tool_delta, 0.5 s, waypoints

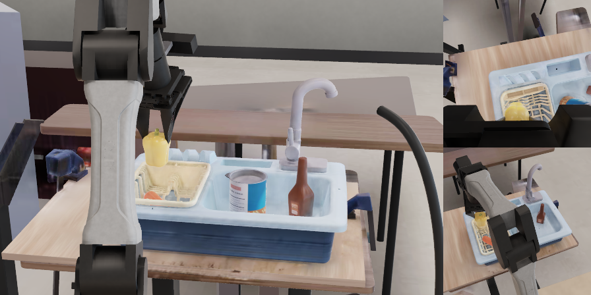R -116 384 1134, 14 91 38, 94 0 -35, 40. Camera 540, 0 34 94, 100 0 0

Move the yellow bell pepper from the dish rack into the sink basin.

R498509484499496499495
